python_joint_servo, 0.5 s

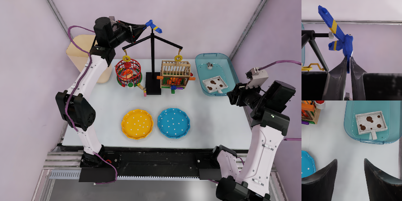R joints -29 48 59 -42 -33 -19, 254 -348 286, 90 14 -41, 15 -99 0, 42. L joints -15 109 110 -2 25 -90, 512 65 446, 77 -64 1, -1 0 100, 4. Camera -123 9 849, 51 3 -86, 1 -100 -3
right.servo_j([-0.505, 0.830, 1.031, -0.741, -0.573, -0.338])
right.gripper.move(0.042)
left.servo_j([-0.256, 1.907, 1.916, -0.030, 0.431, -1.572])
left.gripper.move(0.004)

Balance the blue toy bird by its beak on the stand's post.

right.gripper.move(0.043)
left.servo_j([-0.252, 1.893, 1.854, 0.020, 0.426, -1.569])
left.gripper.move(0.000)
